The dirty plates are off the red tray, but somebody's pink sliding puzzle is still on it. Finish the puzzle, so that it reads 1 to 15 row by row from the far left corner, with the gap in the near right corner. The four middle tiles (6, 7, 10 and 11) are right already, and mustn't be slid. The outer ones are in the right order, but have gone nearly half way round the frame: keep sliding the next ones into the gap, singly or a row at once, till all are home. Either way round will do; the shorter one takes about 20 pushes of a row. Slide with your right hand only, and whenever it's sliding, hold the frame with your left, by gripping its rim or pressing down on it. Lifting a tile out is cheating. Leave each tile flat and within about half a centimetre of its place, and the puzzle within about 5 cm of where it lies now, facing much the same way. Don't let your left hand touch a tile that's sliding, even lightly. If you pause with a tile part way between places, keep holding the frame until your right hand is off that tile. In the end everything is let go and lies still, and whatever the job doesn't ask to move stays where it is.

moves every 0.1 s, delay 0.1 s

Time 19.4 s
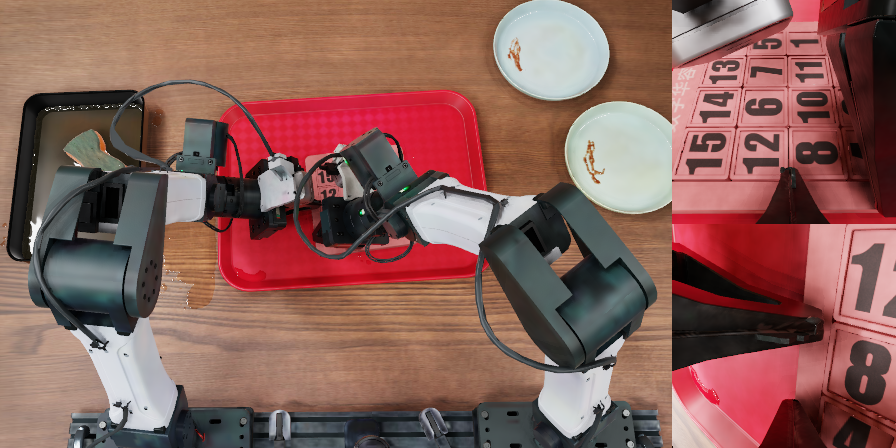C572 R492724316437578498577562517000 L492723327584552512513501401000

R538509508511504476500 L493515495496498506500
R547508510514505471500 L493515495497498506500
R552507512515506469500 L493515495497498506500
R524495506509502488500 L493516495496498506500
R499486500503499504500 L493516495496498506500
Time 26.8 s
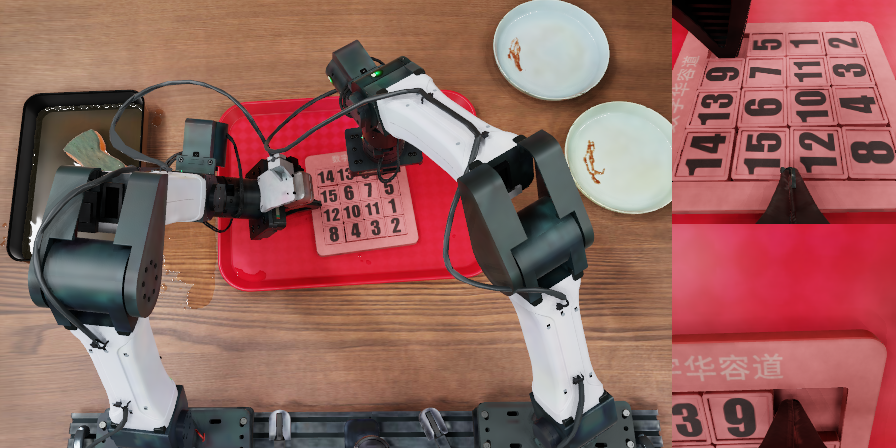C572 R516725343504600504599495513000 L492723327585552511513501401000

R510466447486499507500 L493516495496498506500
R515487420476500509500 L493516495497498506500
R515508408470501511500 L493516495497498506500
R509521432475500509500 L493516495496498506500
R501522462483500507500 L493516495496498506500
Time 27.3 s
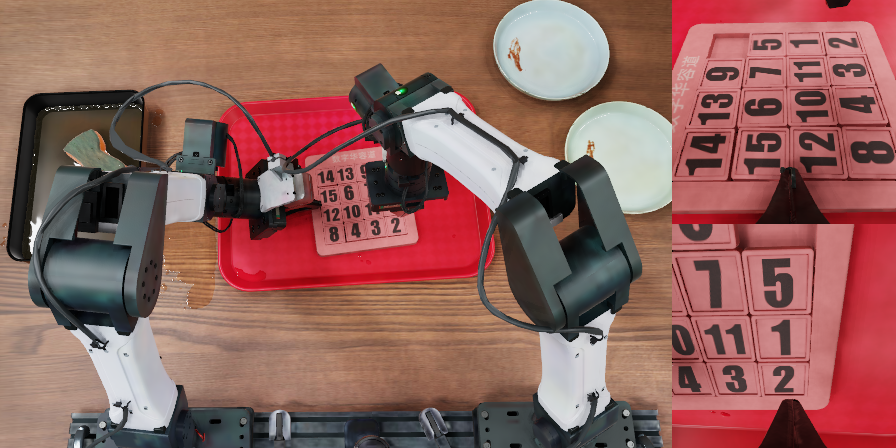C572 R523719320501598482599501512000 L492723327585552511513501401000

R496513485492500506500 L493516495497498506500
R499511490494500504500 L493516495497498506500
R501511490495499503500 L493516495496498506500
R502511491495499502500 L493516495496498506500
R502510491495499502500 L493515495497498506500
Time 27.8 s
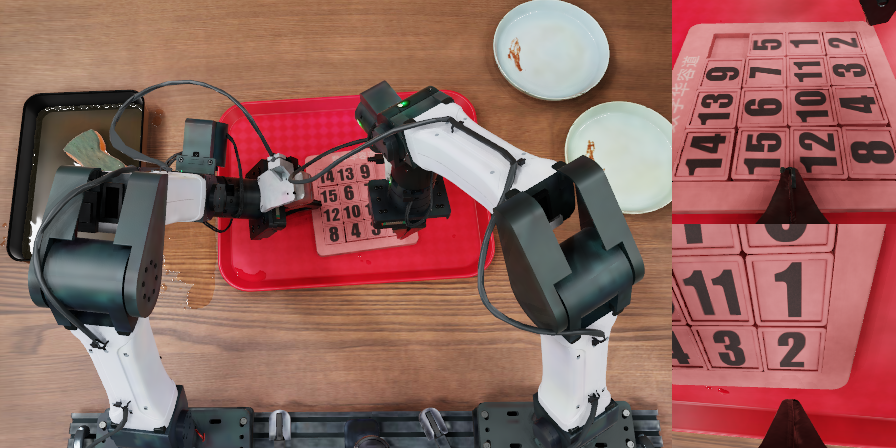C572 R522720316498597475599505511000 L492723327585552511513501401000

R502510491495499502500 L493515495497498506500
R502508492496499502500 L493516495496498506500
R501505495 L493516495496498506500
R501502499 L493516495497498506500
L493516495497498506500
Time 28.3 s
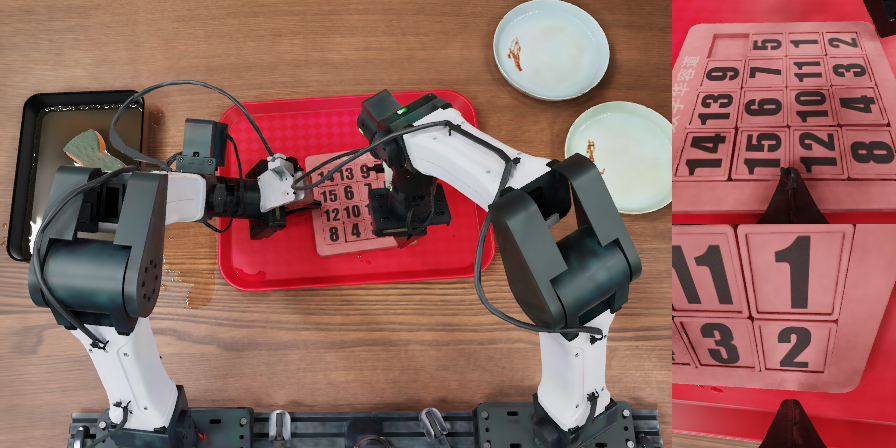C572 R522723313496596471599508512000 L492723327585552511513501401000

L493516495496498506500
L493516495496498506500
L493515495497498506500
L493515495497498506500
R501509498498500498500 L493516495496498506500
R502517497496500497500 L493516495496498506500
R502516500498500497500 L493516495497498506500
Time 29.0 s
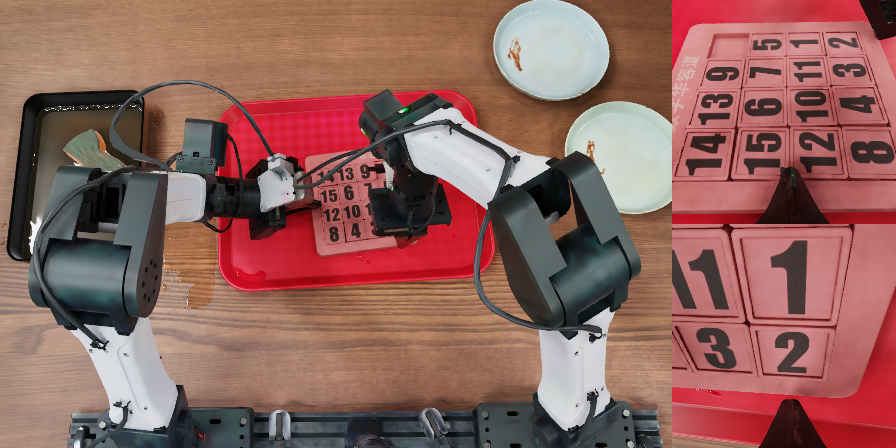C572 R523724313496595470599508512000 L492723327585552511513501401000

R501510504501500498500 L493516495497498506500
R500507513506500498500 L493516495496498506500
R499503522512500498500 L493516495496498506500
R497503528515500499500 L493515495497498506500
R497503534518500498500 L493516495497498506500
R500500500500500500500 L493516495496498506500
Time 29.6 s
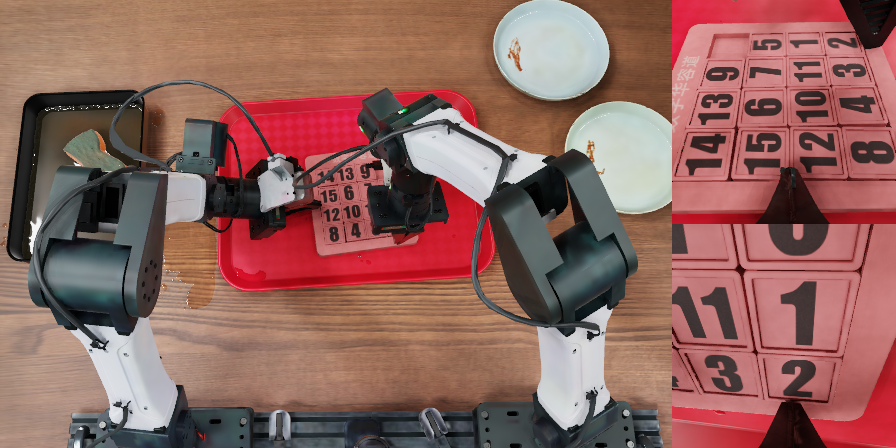C572 R521725315494596473599509512000 L492723327585552511513501401000

R500500500500500500500 L493516495496498506500
R502499494 L493516495497498506500
L493515495497498506500
R501498494 L493516495496498506500
R502496490 L493516495496498506500
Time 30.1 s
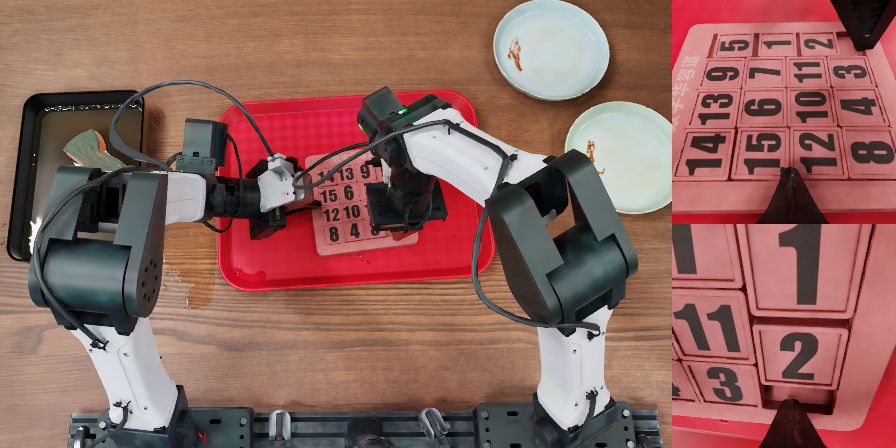C572 R521725317494597476599509513000 L492723327585552511513501401000

R502483491 L493516495497498506500
R502470491 L493515495497498506500
R500464496 L493516495496498506500
R494460506505500503500 L493516495496498506500
R491468512507500504500 L493515495497498506500
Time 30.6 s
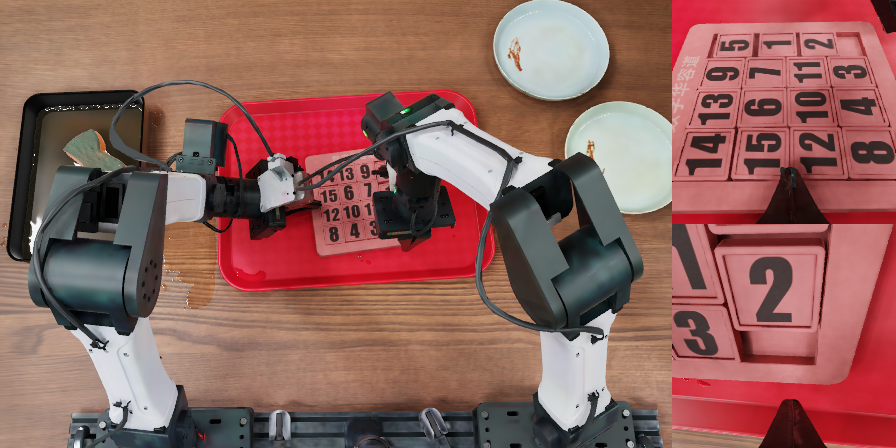C572 R524722312498595469599506512000 L492723327585552511513501401000

R491478511507500504500 L493516495497498506500
R493484508506500503500 L493516495496498506500
R494485507505500503500 L493516495496498506500
R494485507505500503500 L493516495497498506500
R494485507505500503500 L493516495497498506500
R494485507505500503500 L493516495496498506500
R494485507505500503500 L493516495496498506500
R494485507505500503500 L493516495497498506500
R495488506504500502500 L493515495497498506500
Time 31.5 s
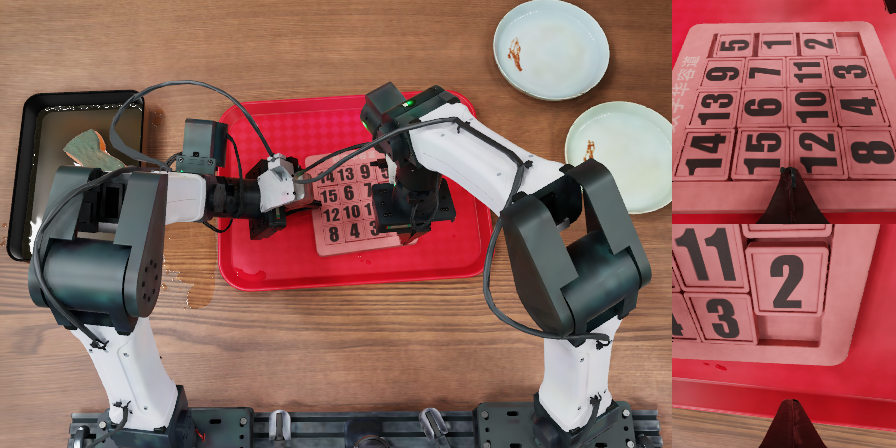C572 R523718313496596472599508512000 L492723327585552511513501401000

R497493503 L493516495496498506500
R498498500 L493516495496498506500
L493515495497498506500
L493515495497498506500
L493515495496498506500
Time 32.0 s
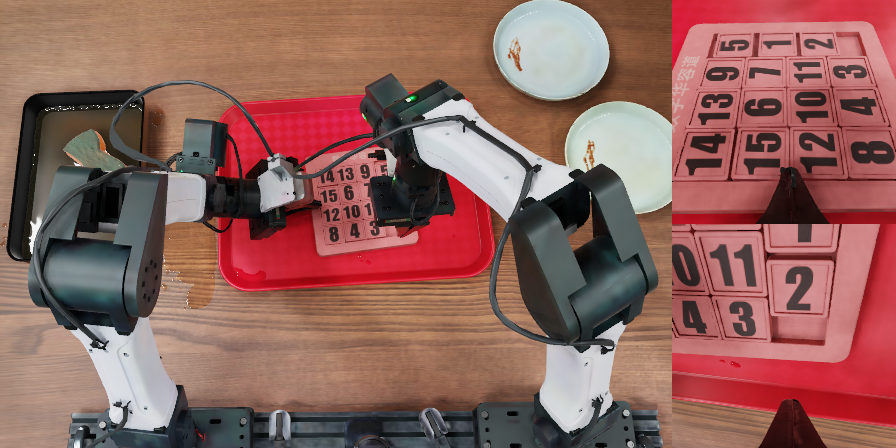C572 R522715315494597475599509512000 L492723327585552511513501401000

R499501501501501500500 L493516495496498506500
R500501503502501499500 L493516495497498506500
R500504506504501499500 L493515495496498506500
R500507508505500499500 L493516495496498506500
R501512509506500499500 L493515496497498506500
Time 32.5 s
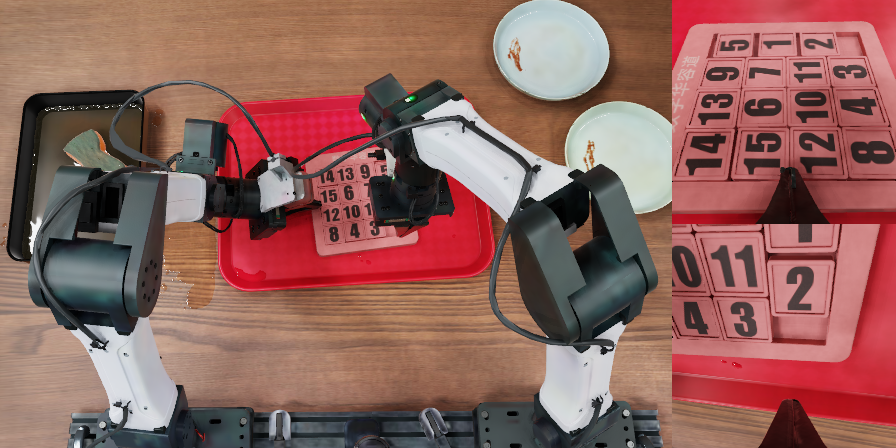C572 R521715316493597476599510512000 L492723327585552511513501401000

R503515506505500498500 L493516495496498506500
R505523501501500496500 L493516495496498506500
R508529496497500495500 L493515495497498506500
R508527494496500495500 L493515495497498506500
R509526492495500494500 L493516495496498506500
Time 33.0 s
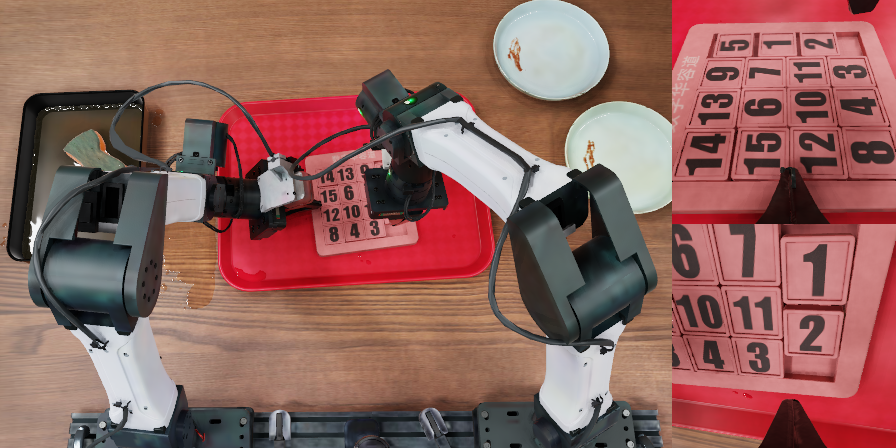C572 R519717320491598483599511512000 L492723327585552511513501401000

R509522491495500495500 L493516495496498506500
R508520492496500495500 L493515495496498506500
R508519492496500495500 L493515495497498506500
R508519492496500495500 L493515495497498506500
R507516493497500496500 L493516495496498506500
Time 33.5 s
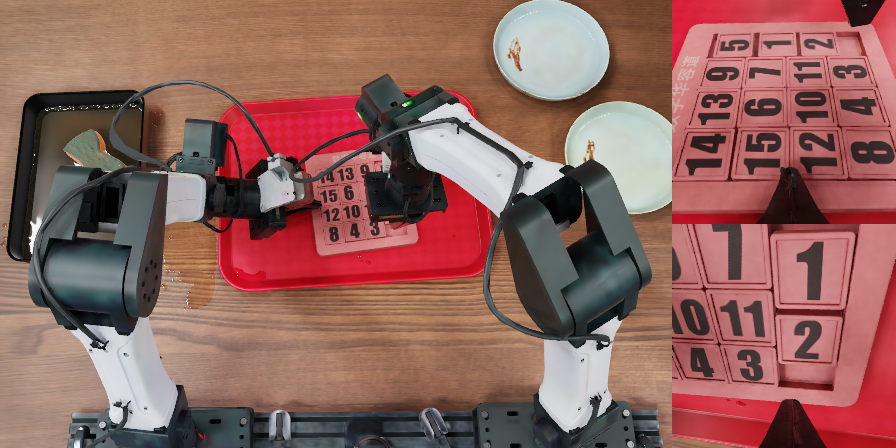C572 R520720319493598481599510512000 L492723327585552511513501401000

R504509497 L493516495496498506500
R502503499 L493515495497498506500
L493515495497498506500
L493515495496498506500
L493516495496498506500
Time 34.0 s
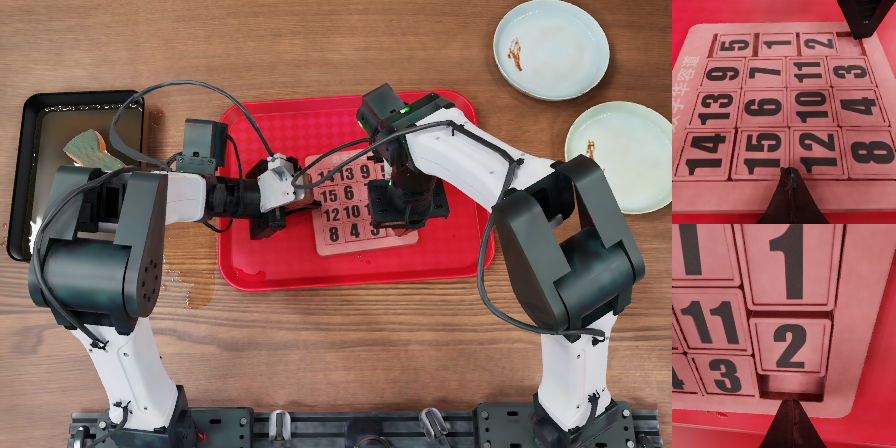C572 R522723318496598479599507512000 L492723327585552511513501401000

L493515495497498506500
R501509498498500499500 L493515495497498506500
R502517497496499498500 L493516495496498506500
R502516498496499498500 L493516495496498506500
R501510501499499499500 L493515495496498506500
R500505507503499499500 L493515495497498506500
R499501513506499500500 L493516495497498506500
R499502517508499500500 L493516495496498506500
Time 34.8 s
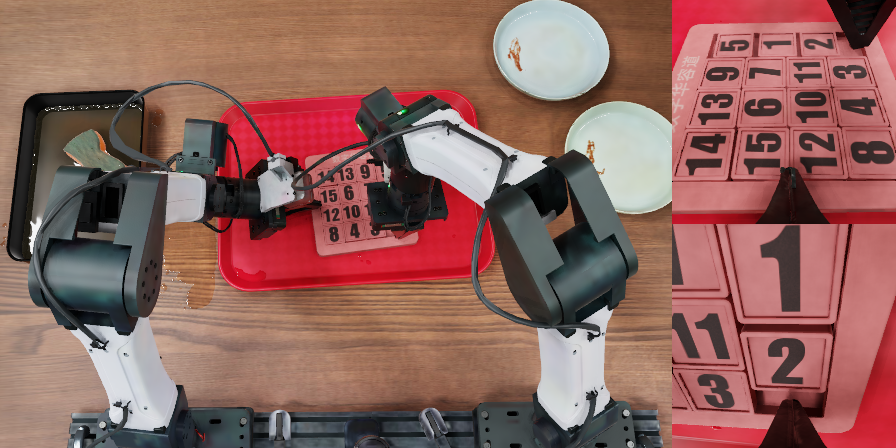C572 R522725318496598479599506512000 L492723327585552511513501401000

R499502518509499499500 L493516495496498506500
R501500514507499498500 L493516495497498506500
R501500513506500499500 L493515495497498506500
R500494500501500501500 L493516495496498506500
R500488491496500502500 L493516495496498506500
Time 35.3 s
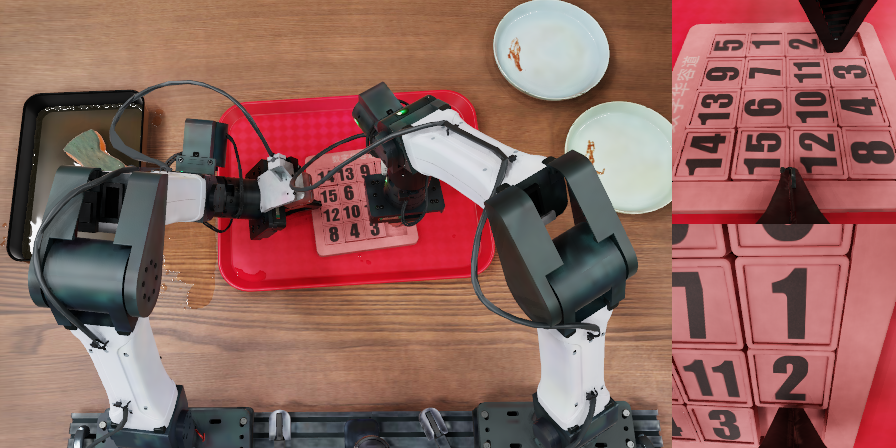C572 R521726322497599486599505513000 L492723327585552511513501401000

R500477491498500503500 L493515495497498506500
R500466494501500504500 L493515495497498506500
R471463496509500521500 L493516495496498506500
R443463494513500537500 L493516495496498506500
R418479486513499551500 L493515495497498506500
R408493476510498557500 L493515495497498506500
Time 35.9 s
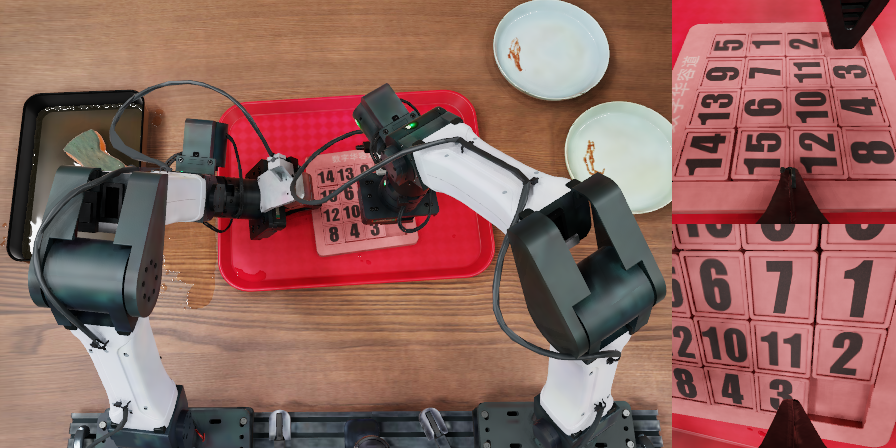C572 R511720322475597499596525516000 L492723327585552511513501401000

R439506472499498539500 L493516495496498506500
R475512471488498518500 L493516495496498506500
R492506487489500507500 L493515495497498506500
R496501495494500504500 L493515495497498506500
R497496498497499503500 L493516495496498506500
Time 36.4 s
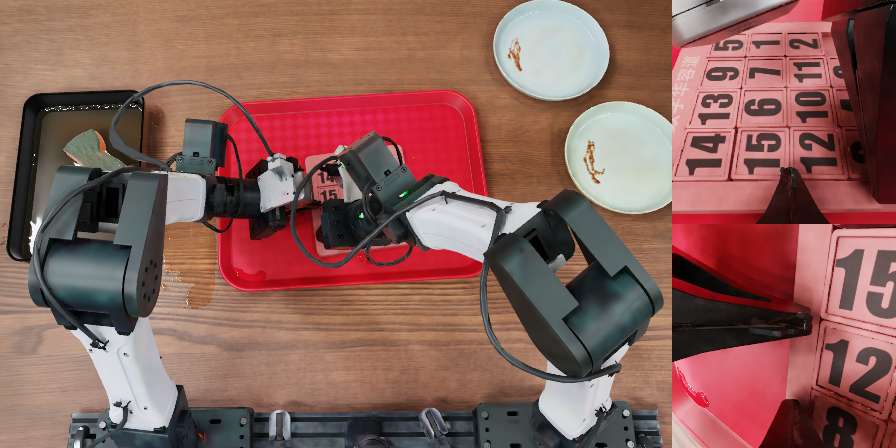C572 R493724316441581503580557518000 L492723327585552511513501401000

R498497499498499503500 L493516495496498506500
R498497499499499503500 L493515495496498506500
R498497499499499503500 L493515495497498506500
R499497500 L493515495497498506500
R500498500 L493516495496498506500
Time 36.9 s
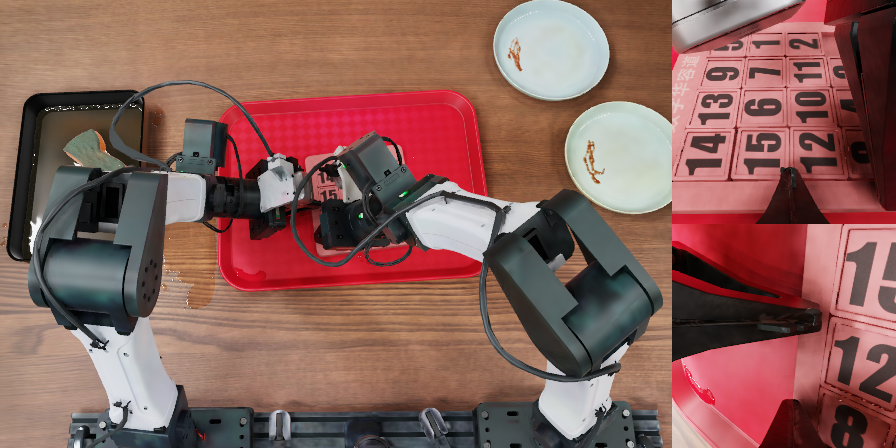C572 R492724316440580501579559518000 L492723327585552511513501401000

R500498501 L493516495496498506500
L493515495497498506500
L493515495497498506500
L493516495496498506500
L493516495496498506500
R502509500499500498500 L493515495497498506500
R504518500498500496500 L493515495497498506500
R508519501499501494500 L493516495496498506500
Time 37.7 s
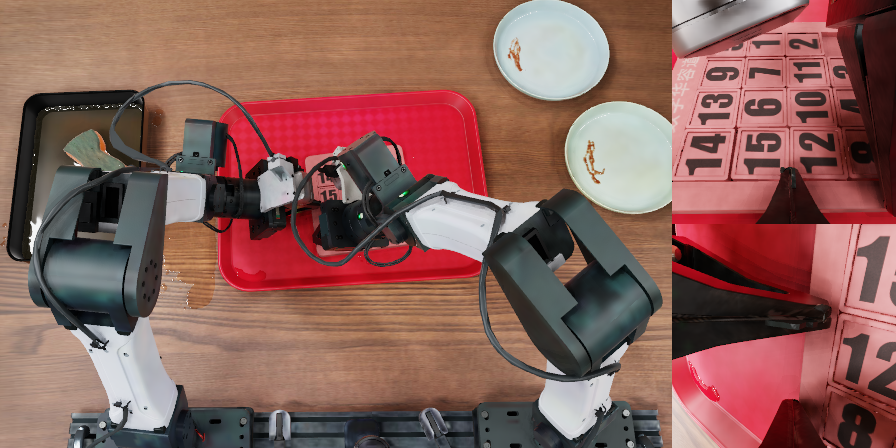C572 R492724315439579500578561518000 L492723327585552511513501401000

R511517502501501492500 L493516495496498506500
R524513506506503483500 L493515495497498506500
R537509511511504474500 L493515495497498506500
R547508513514506469500 L493516495496498506500
R550507516516506468500 L493516495496498506500
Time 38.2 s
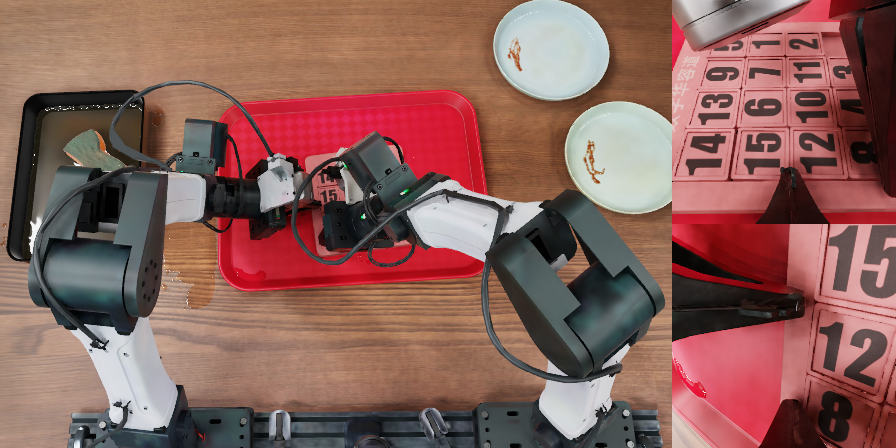C572 R496725315446584502583553518000 L492723327585552511513501401000

R524498508509502485500 L493515495497498506500
R498487501503499502500 L493515496497498506500
R495478500503498505500 L493516496497498507500
R498468501505499504500 L493516496497498507500
R494465529506499504500 L493516496497498506500
